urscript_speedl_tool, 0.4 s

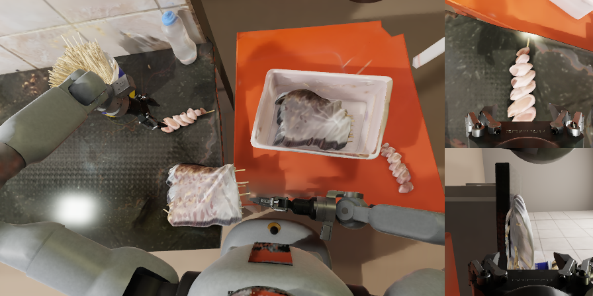R -67 939 78, -99 4 13, -4 -100 0, 82. L -359 871 362, 31 94 13, 39 0 -92, 81. Camera 973, -17 95 26, 98 17 0

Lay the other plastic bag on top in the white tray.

speedl(in_tool([0.002, -0.006, 0.141, -0.08, 0.00, 0.01]), a=5) # right
rq_move(47) # right
speedl(in_tool([0.000, 0.000, 0.000, 0.00, 0.00, 0.00]), a=5) # left
rq_move(55) # left
